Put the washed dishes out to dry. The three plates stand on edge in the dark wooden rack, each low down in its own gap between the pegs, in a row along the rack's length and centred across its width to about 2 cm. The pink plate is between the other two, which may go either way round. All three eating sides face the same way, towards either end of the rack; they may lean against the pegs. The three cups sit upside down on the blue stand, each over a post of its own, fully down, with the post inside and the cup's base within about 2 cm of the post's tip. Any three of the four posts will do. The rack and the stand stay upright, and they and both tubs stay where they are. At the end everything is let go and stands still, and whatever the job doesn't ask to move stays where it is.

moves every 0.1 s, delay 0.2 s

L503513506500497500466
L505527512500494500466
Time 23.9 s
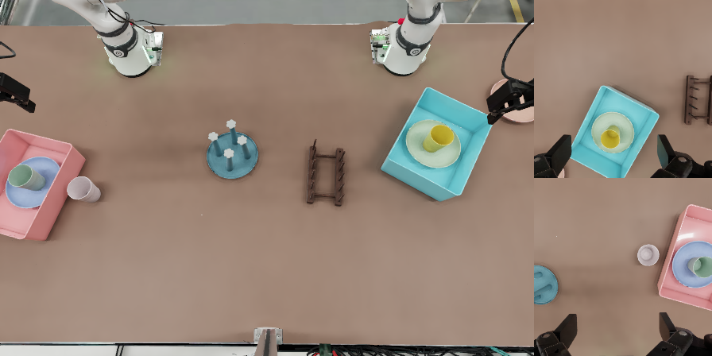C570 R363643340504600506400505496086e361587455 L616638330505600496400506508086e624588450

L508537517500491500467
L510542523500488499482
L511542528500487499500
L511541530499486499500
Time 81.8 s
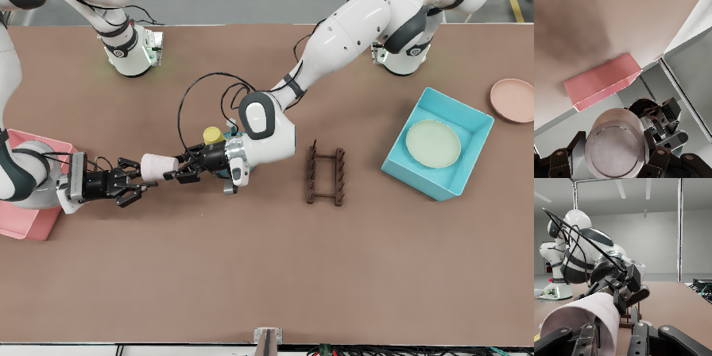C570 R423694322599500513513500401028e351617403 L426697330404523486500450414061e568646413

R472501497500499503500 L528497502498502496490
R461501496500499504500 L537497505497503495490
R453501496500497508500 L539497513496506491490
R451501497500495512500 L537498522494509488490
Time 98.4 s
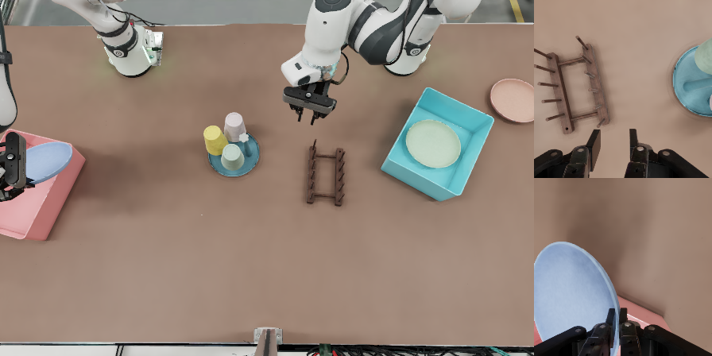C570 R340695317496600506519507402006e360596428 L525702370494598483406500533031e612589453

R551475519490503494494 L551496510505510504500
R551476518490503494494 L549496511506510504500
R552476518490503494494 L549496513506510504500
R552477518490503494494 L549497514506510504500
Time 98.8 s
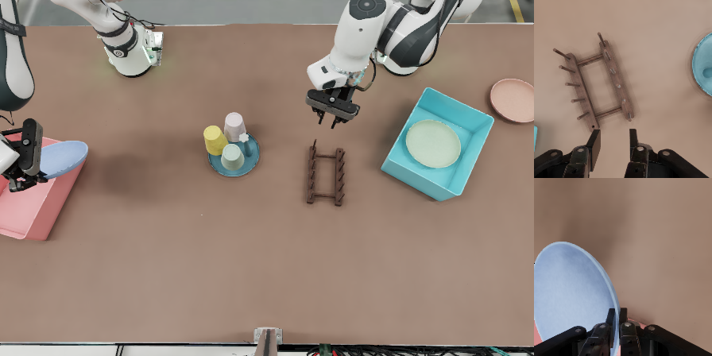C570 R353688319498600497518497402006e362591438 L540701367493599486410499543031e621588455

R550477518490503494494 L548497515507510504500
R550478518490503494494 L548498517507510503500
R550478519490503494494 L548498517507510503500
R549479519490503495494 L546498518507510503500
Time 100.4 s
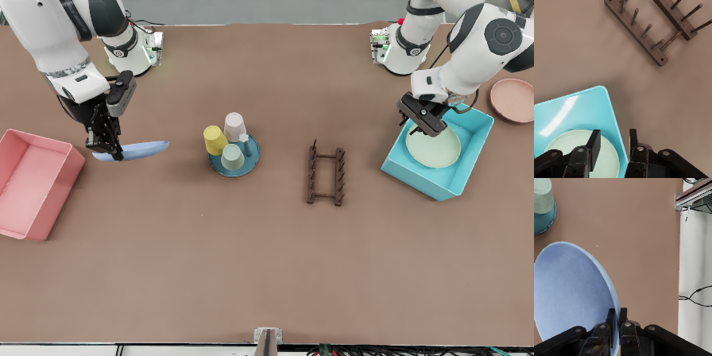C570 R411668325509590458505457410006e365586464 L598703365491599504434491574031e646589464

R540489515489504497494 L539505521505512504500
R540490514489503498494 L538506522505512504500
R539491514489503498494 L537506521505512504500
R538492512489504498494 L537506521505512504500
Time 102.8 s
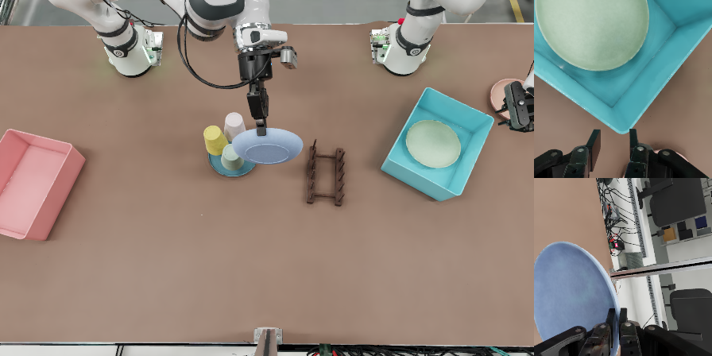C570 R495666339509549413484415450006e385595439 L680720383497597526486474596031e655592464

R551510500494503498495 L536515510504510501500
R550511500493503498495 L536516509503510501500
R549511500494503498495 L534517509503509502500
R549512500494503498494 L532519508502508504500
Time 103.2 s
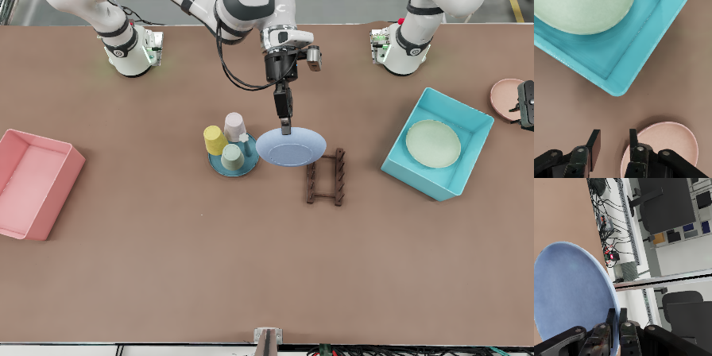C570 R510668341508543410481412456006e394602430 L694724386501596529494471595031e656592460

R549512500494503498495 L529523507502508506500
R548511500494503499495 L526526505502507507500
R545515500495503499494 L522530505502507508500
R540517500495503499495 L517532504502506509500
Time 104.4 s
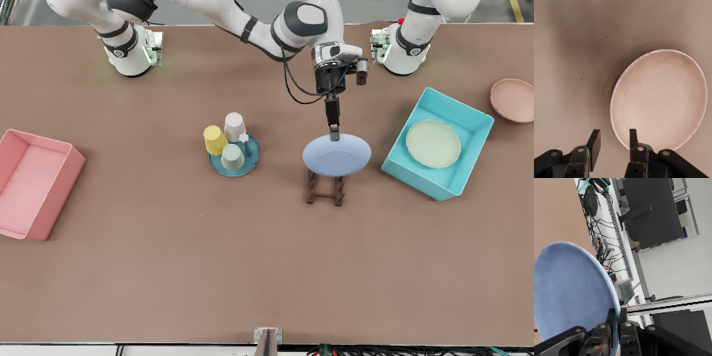C570 R539681343507531405476408469006e420628425 L722734394508594532508467594031e674602462

R501506500 L489523499502501505500
R501506501 L489523498501501505500
R501503501 L489520498501500505500
L488518497501500505500
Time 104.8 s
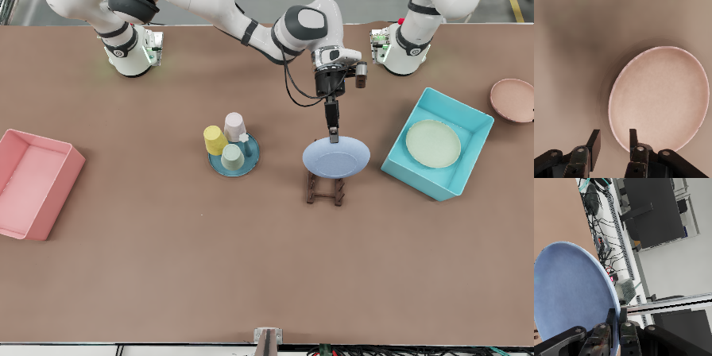C570 R539684343506531405475408469006e421630425 L723737395508594533509466594031e676604462

R500498500 L488516496501500505500
R500497500 L488515496501500505500
R500497500 L488514496501500504500
L488514497501500504500
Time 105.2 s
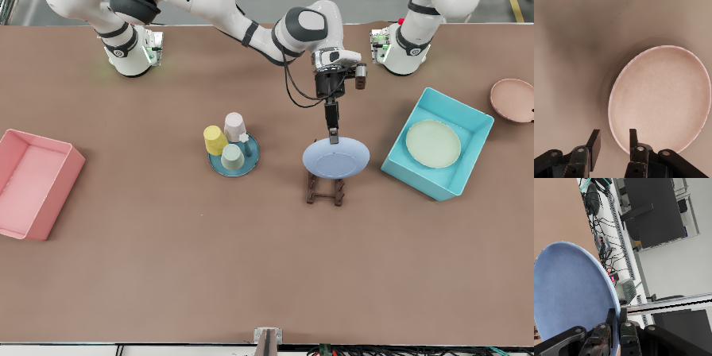C570 R539685343506530405475408469006e421630425 L723738395508594533510466594031e677605462

L489513497501500504500
L492510498501499503500
L496505499
hold
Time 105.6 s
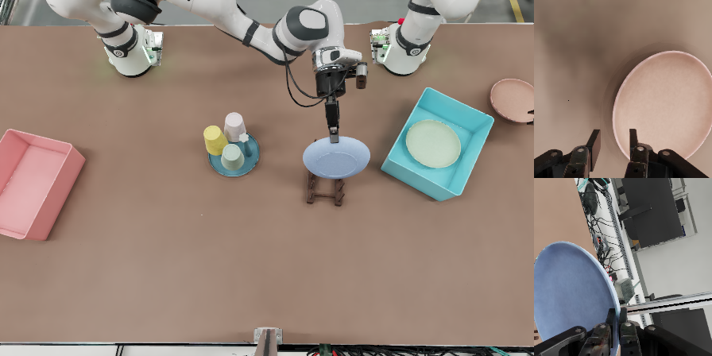C570 R540685343505530405475408470006e422631426 L721741394505594533511466593031e679606461

L502498501
L502496501
L501496502
L500497502
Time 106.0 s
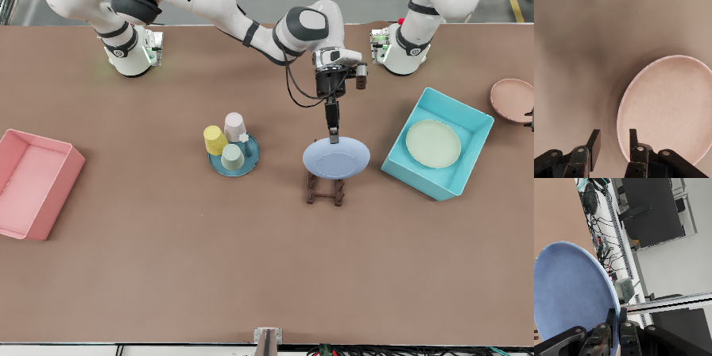C570 R539685343505530405475408470006e422631426 L720742394503594534511466594031e681608461

L500497502
L500497502
L500497502
L500497502
L500497502
R500508498502499500495 L498500504
R499516496505498500495 L495503506
R499524496505498500495 L495511509
R499529497505498500495 L496518511
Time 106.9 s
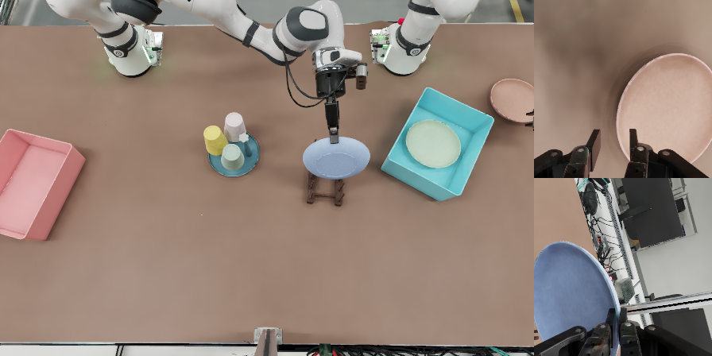C570 R539685343505530405475408470006e422631425 L720742394504594534511466593031e681608461

R499533500504499500495 L497525512
R500535502504499499495 L498532511
R501535504505499498495 L497531506
R501532505506499497495 L495528501497500503500
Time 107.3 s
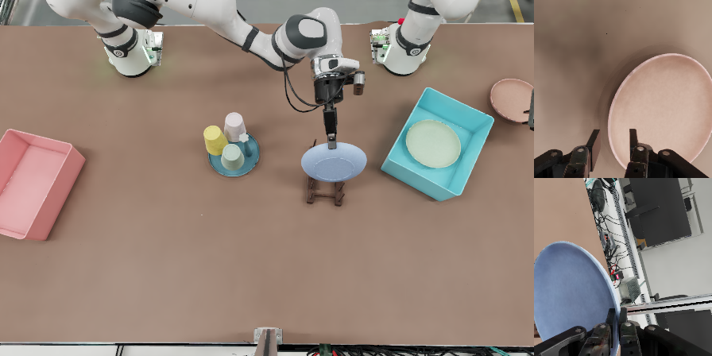C570 R539692342506533406477408467006e422633424 L721744397506593536510463592031e681608462

R501524504505500497495 L494523496497500503500
R500520502505500497495 L494517494497500503500
R500518499506500497495 L495515496498500503500
R500517498506500497495 L495514496498500503500
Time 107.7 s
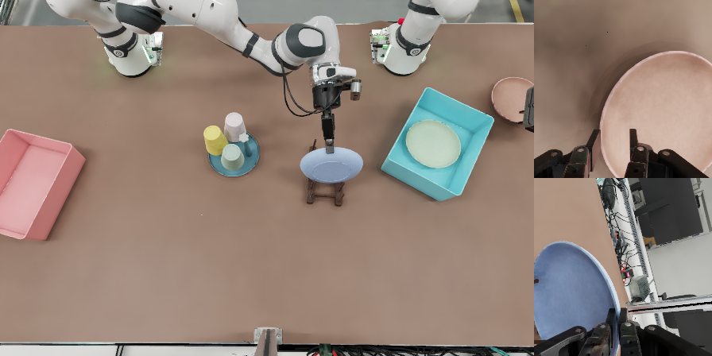C570 R539701343506536407477410464006e423636423 L721748400506593536511464592031e683610462

R500517497506501497495 L495514496498500503500
R499517497507501497495 L495514496498500503500
R499517497507501497495 L496513497498500502500
R499517498507501497495 L497510498
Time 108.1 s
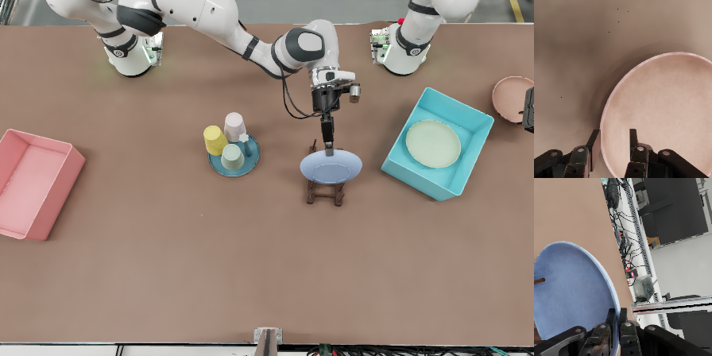C570 R539704342507537407477410462006e423637422 L720749399506593536511464593031e683610462

R498516498507501498495 L499506499
R498514499507501498495 L499503501
R498511500506501498495
R498509501506501498495
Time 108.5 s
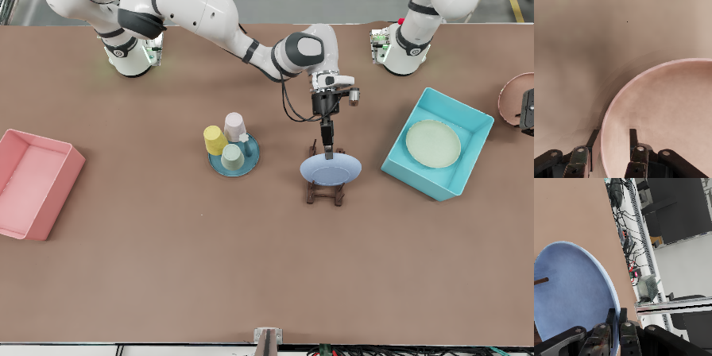C570 R540707341507539408477411461006e424639422 L720752398505594534512466593031e685612462

R498508502506501498495
R498507502505501498495
R498507502505501498495
R498506502504501498495
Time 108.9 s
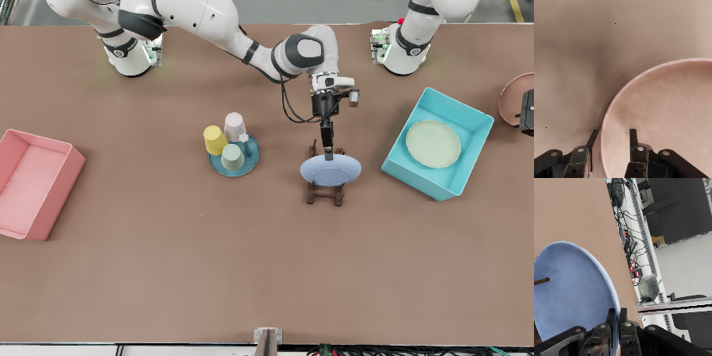C570 R540707341507540408477411460006e424639421 L720752398505594534512466593031e685612462

R498503501503501499495
hold
hold
hold
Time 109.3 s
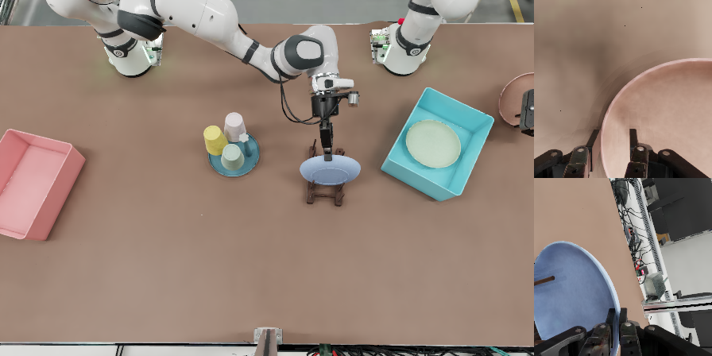C570 R539709341507543410475413457006e423639421 L720752398505594534511466593031e685612462

R500500502
R500500502
R500500502
R500500502
R500500502
R500500502
R500500502
R500500502500500500527
R500500502500500500527
R500500502500500500526
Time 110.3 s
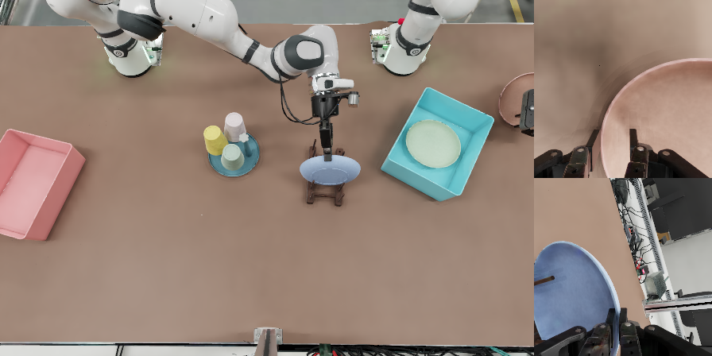C570 R539709341507543410475414456006e423639421 L720752398505594534511466593031e685612462

R499499500499500500514
R498499499
R498499498
R498499498
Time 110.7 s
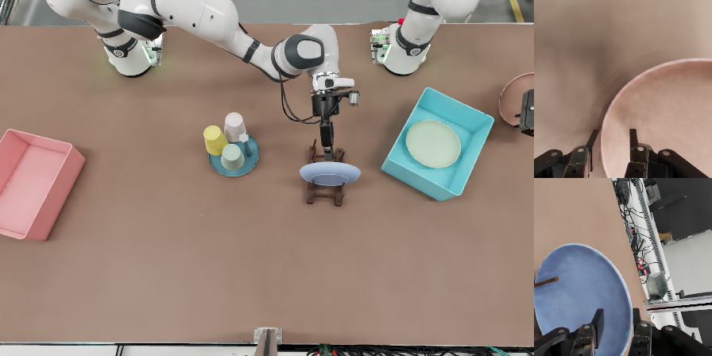C570 R540709342507544410475414456032e423639421 L720752398505594534511466593031e685612462

R498499498
R498499498
R498499498
R498499499
R499498499
R498491513 L500498504
R497485526 L501495506
R496480537 L501493508
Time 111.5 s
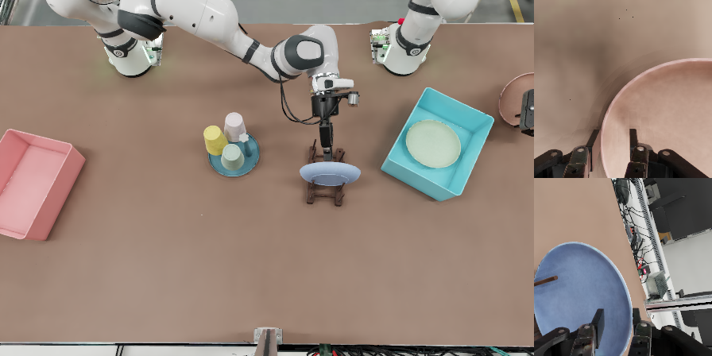C570 R539710342507544410475414456032e423639422 L720752398505594534511466593031e685612462

R486478541 L501490510
R475480540 L501487513
R467482534 L501484514
R457486525 L500482512
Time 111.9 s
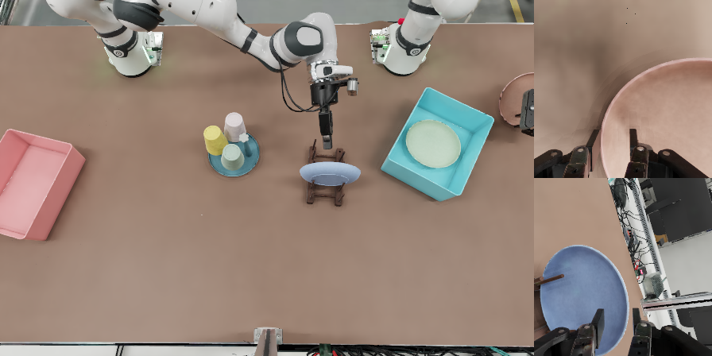C570 R538705350508542410474413458032e422632424 L720752398504594534511466593031e685612463

R451490517 L500479510
R448492512 L499478508
R447494510503500501500 L498478504
R449495509503499500500 L497479500
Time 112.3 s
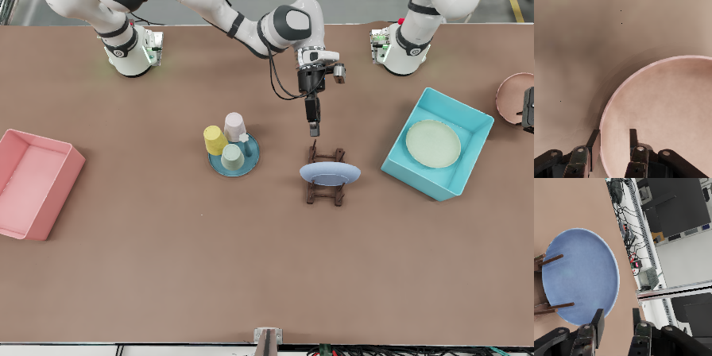C570 R527700356506541409474413459032e415621427 L720751400504594533510467594031e685611465

R451494509503498500500 L496479496
R452493509503498499500 L495482492
R452492510503499499500 L495485489
R454491510 L496487487
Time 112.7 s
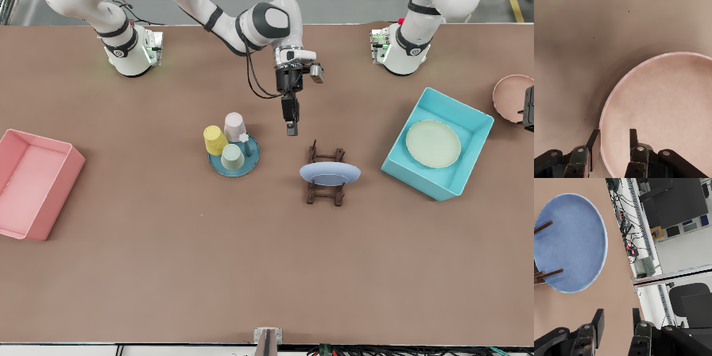C570 R511700356506541409475412459032e405610429 L720749400505594534510466593031e684611465

R455490510 L496488487
R456490510 L497489487
R457489509 L499490488
R458488509 L500489489
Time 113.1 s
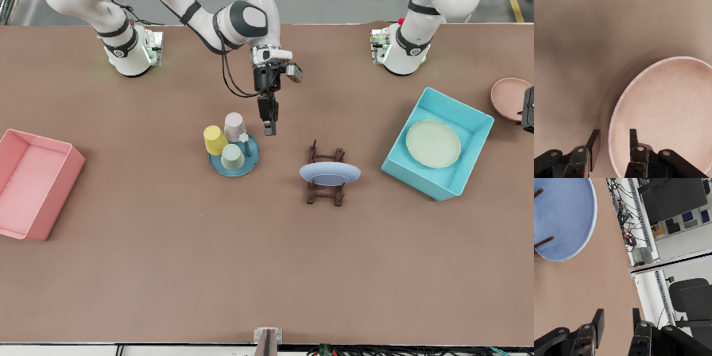C570 R496699356505542409475413458032e396602434 L719749399505594534512466593031e684611464

R458487509 L500489490
R460487509 L500489490
R460486508 L500489490
R462485507 L500489490
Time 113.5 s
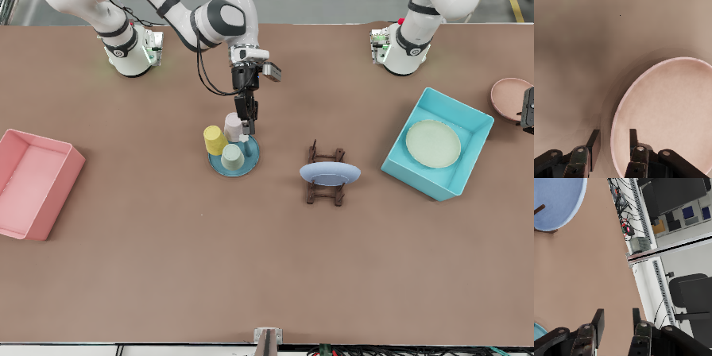C570 R480699357505543410475413457032e388595442 L719749399505594534512465593031e684611463

R466485506 L499489491
R477485505500497498500 L498491493
R484485505499497498500 L499494497
R491485504499496498500 L499496500
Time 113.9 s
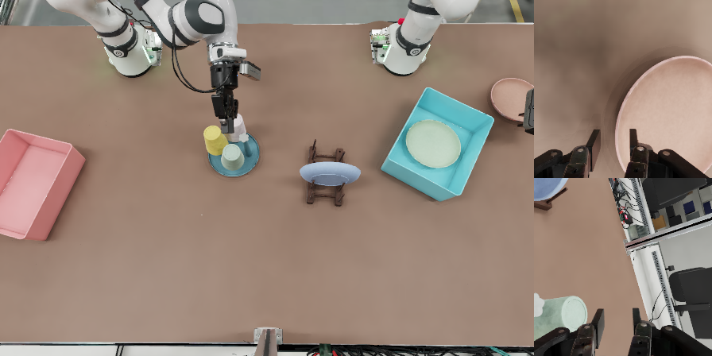C570 R465698357504544410475414456032e382590451 L720748396505594534511465593031e684611463

R496486503499496498500 L500498503
R500487501499496498500 L500498503
R503486500499495498500 L501498503
R506487500499495498500 L501498503
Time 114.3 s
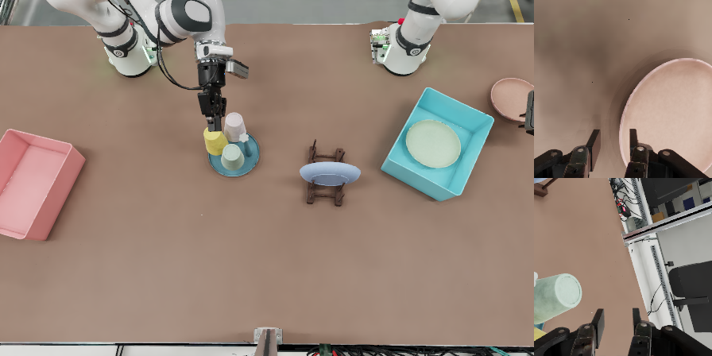C570 R457698358503544410474414456032e378589458 L719747395504594534511466593031e684611462

R507487500499495498500 L501498503
R508486500498495498500 L501499503
R508486500498495498500 L500499502
R511486500498495498500
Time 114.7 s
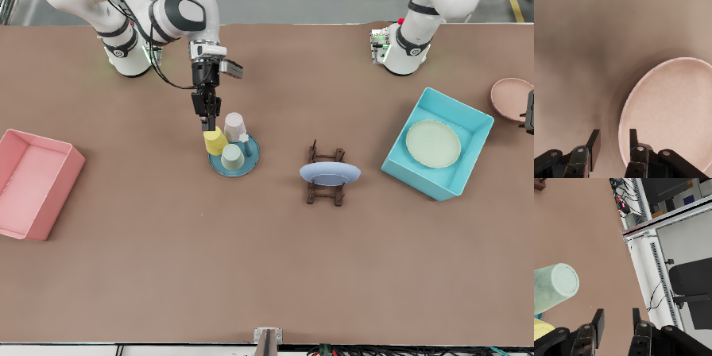C570 R453698359502545411474414456032e377588461 L719747396504594534512465593031e684611462

R513487499499495498500
R516487499499494499500 L498501501
R518487499499494499500 L498501501
R518487499498494499500 L498501501
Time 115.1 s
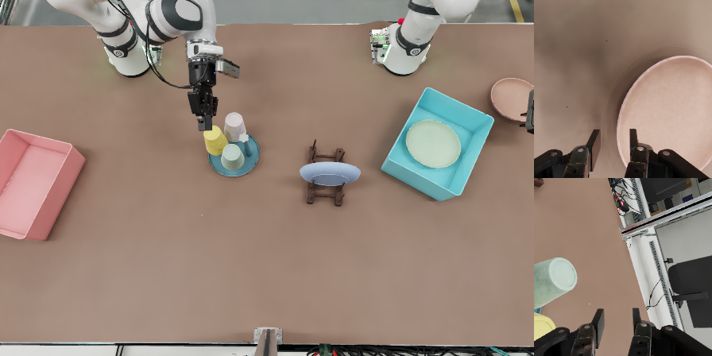C570 R451697359502545411474414456032e376588462 L720746396505594534511465593031e683610462

R518487498498495499500
R516488498499496498500
R513491498499497498500
R510495498
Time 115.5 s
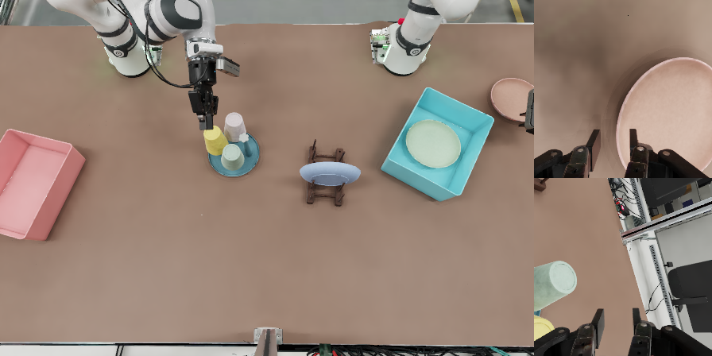C570 R453696359505544410475414456032e376588463 L719747396504594535512465593031e683610462

R505499499
R502502499
R501503500
R501503500
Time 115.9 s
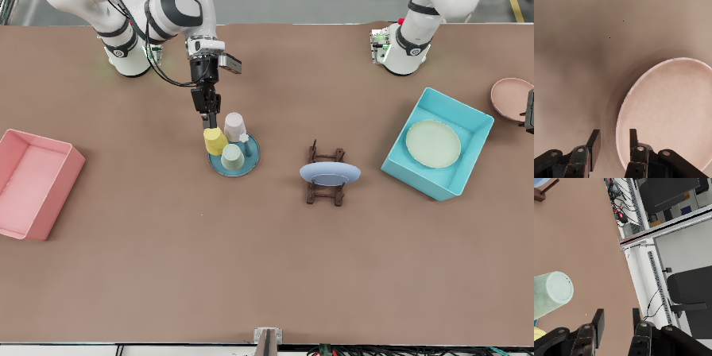C570 R455693358507543410475413457032e375588464 L719747396504594535512465593031e683610463

R501503500
R501503500
R501503500
R501503500
R501503500
R501503500
R501503500
R501502500
hold
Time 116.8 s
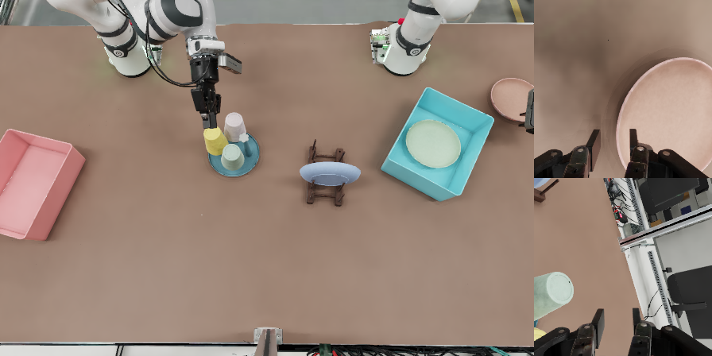C570 R455694359508543410474414457032e376588464 L719747396504594534512465593031e683610463

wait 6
L501505501
L502509501
L502510501
L503512502
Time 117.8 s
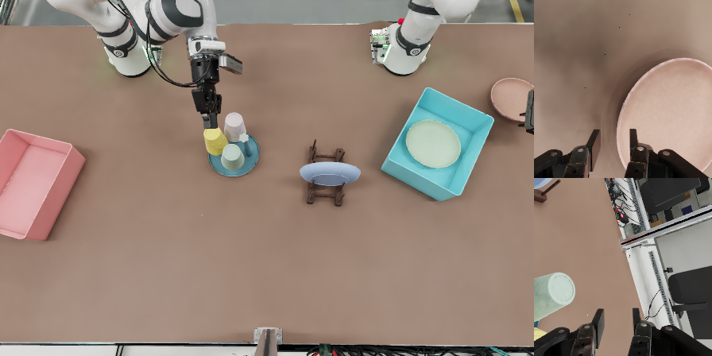C570 R456694359508543410474414456032e376588463 L719747396504594534511465593031e683610463

L503513503
L504514503
L504512501
L505512501
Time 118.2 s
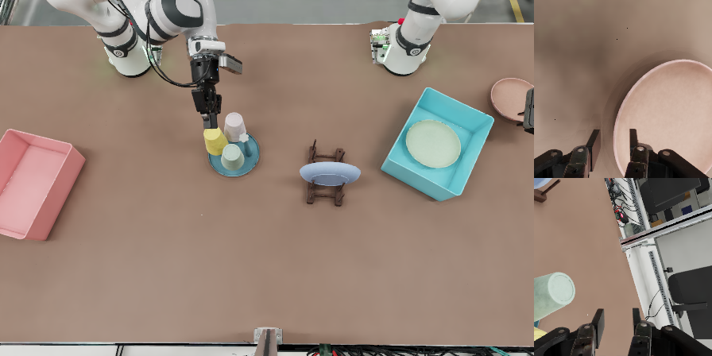C570 R456694359508543410474414456032e376588463 L719748398503594534511465593031e683610463

L505513502
L505513502
L504512501
L504511499
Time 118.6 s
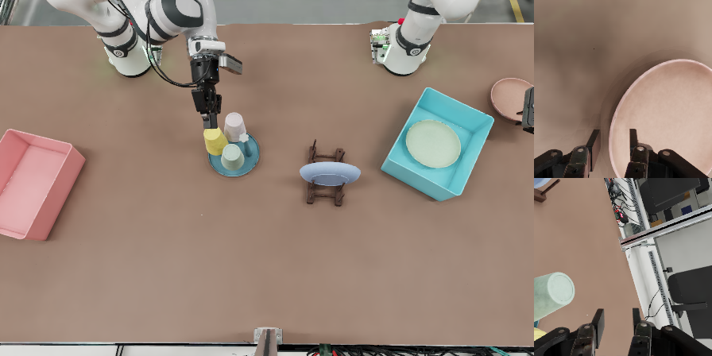C570 R456694358508543410474414456032e376588463 L719750399504594535510465593031e684610463

L504509498
L504509497
L504509497
L504509497
L502508497
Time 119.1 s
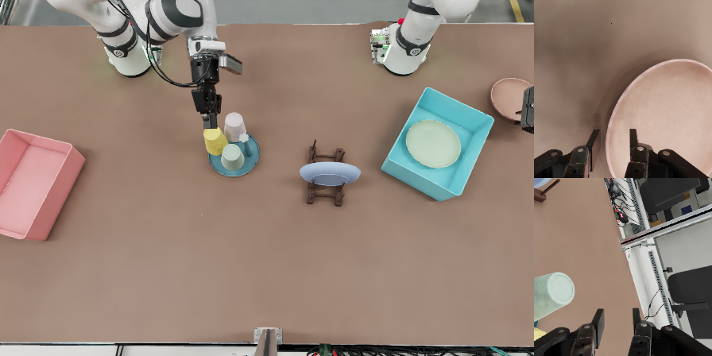C570 R456694358507543410474414456032e376588463 L719750400504594535511465593031e684611463

L501507496
L501505497
L502502497
L504499497
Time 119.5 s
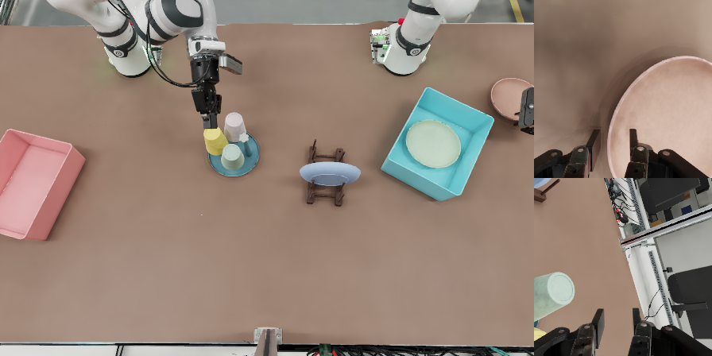C570 R456694358507543410474414456032e376588463 L719752400505594535512465593031e685612464

L504497498
L503497499
L501498500
hold
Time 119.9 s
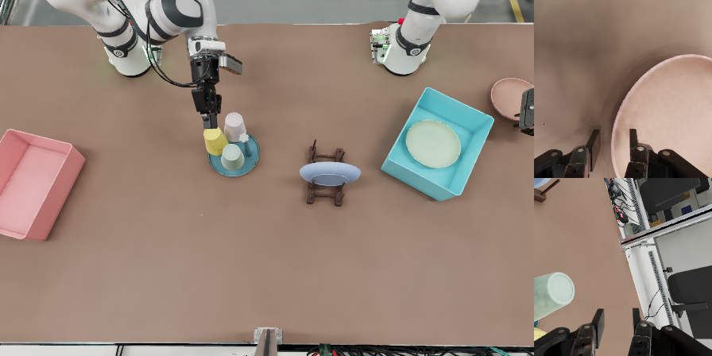C570 R456694358507543410474414456032e376588463 L720753399504594534511466593031e686613464

L499499501
L499499501
L499499501
L499499501
L499499501
L499499501
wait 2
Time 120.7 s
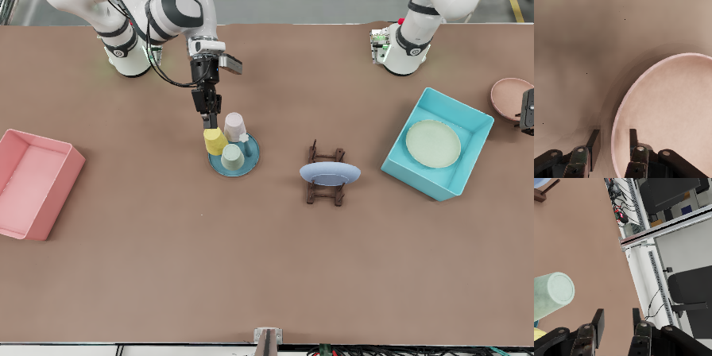C570 R456694358507543410474414456032e376588463 L720753399505594534511466593031e686613464

hold
hold
L500499501500500501469
L500499501500500501469
L500499500500500501470
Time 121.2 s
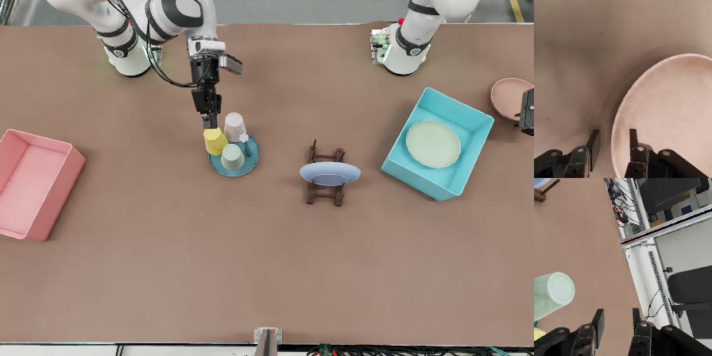C570 R456694358507543410474414456032e376588463 L720753399505594534511465593031e686613464

L500499500500499501485
L500500500499499501491
L500500500499499501492
L500501500499499501492
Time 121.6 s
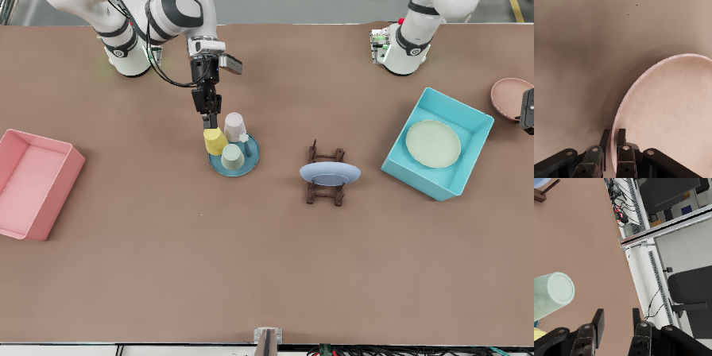C570 R456694358507543410474414456032e376588463 L720752399505594535512465593009e686613464

hold
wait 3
L498480500
L498459500
L494439496497500500492
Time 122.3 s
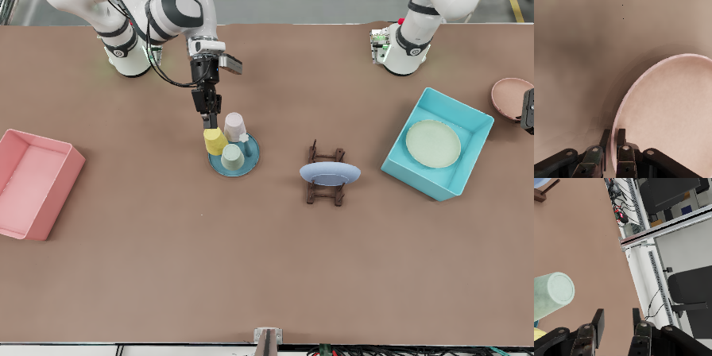C570 R456694358507543410474414456032e376588463 L721752399504594535511465593008e685612464

L491426494496501498492
L479427490495502496494
L468434490496502495495
L457445487496502495495
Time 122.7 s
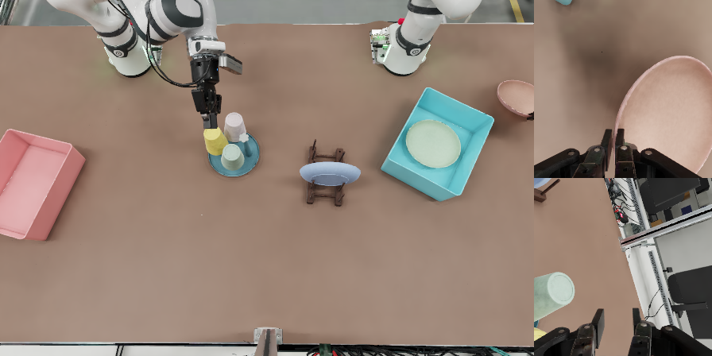C570 R456694358507543410474414456032e376588463 L720737394500597526511474596006e680607470

L453454483495502495495
L451462478494502495495
L450467475492501496495
L449470472490500497495
